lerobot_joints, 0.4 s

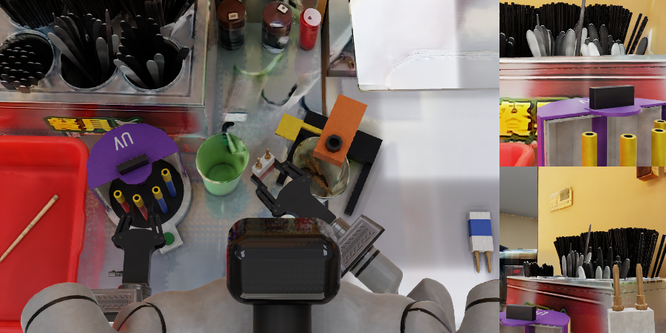R joints -28 119 -125 -85 -42 -42 36, 290 7 167, 70 72 0, 72 -70 0, 38. L joints 42 -111 144 71 -33 61 16, 246 226 100, 99 0 -12, 0 -100 0, 24. Camera -62 38 1220, 33 0 -95, -1 -100 0
{"right_j1.pos": -27.7, "right_j2.pos": 119.5, "right_j3.pos": -125.1, "right_j4.pos": -84.8, "right_j5.pos": -42.3, "right_j6.pos": -42.4, "right_j7.pos": 35.6, "right_grip.pos": 57, "left_j1.pos": 41.5, "left_j2.pos": -110.6, "left_j3.pos": 144.2, "left_j4.pos": 71.1, "left_j5.pos": -32.8, "left_j6.pos": 61.0, "left_j7.pos": 15.9, "left_grip.pos": 37}

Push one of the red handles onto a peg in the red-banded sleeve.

{"right_j1.pos": -27.7, "right_j2.pos": 119.5, "right_j3.pos": -125.1, "right_j4.pos": -84.8, "right_j5.pos": -42.3, "right_j6.pos": -42.4, "right_j7.pos": 35.6, "right_grip.pos": 0, "left_j1.pos": 40.9, "left_j2.pos": -110.8, "left_j3.pos": 143.8, "left_j4.pos": 71.6, "left_j5.pos": -33.1, "left_j6.pos": 60.1, "left_j7.pos": 16.1, "left_grip.pos": 0}
